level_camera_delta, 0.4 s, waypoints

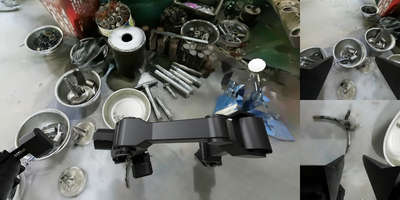R -37 586 81, 4 100 1, -22 0 98, 37. L -351 404 56, -48 67 57, 77 0 64, 86. Camera 690, 0 90 44, 100 0 0

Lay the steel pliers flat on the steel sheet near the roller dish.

R504490504500499500499 L500500500500500500501
